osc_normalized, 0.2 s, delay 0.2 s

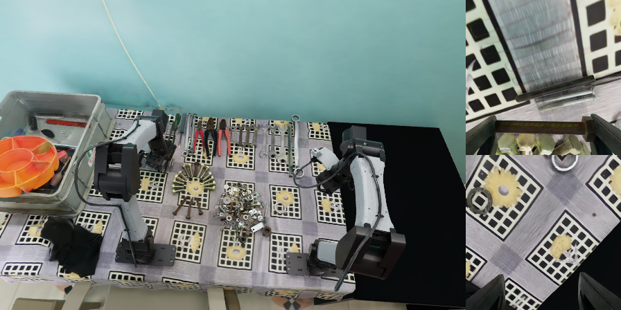R 224 -301 184, 12 11 -99, 63 -78 -1, 57. L 337 284 51, -2 0 -100, 95 -33 -1, 71. Camera -179 -10 977, 53 2 -85, 6 -100 1

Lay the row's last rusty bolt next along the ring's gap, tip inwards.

[0.000, 0.000, 0.000, 0.000, 0.000, 0.000, -0.18, -0.187, -0.271, -0.004, -0.004, 0.015, -0.670, -0.22]
